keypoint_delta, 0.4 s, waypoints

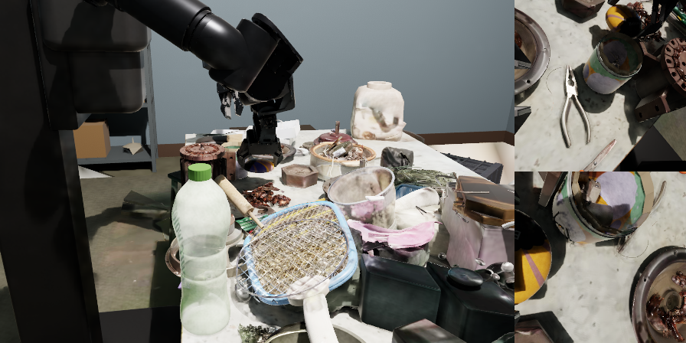R 8 415 1184, -8 86 50, 99 0 15, 87. L -80 324 1452, 10 81 -58, -85 37 38, 34. Camera 476, 0 34 94, 100 -1 0

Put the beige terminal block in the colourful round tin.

R501529500541500505460500493 L500500500503498498496502502
